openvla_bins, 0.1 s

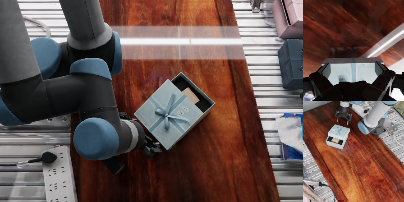R -19 92 751, 29 8 95, -68 -68 27, 85. Camera 818, 0 -37 -93

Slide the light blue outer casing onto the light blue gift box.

129 130 133 128 128 128 255
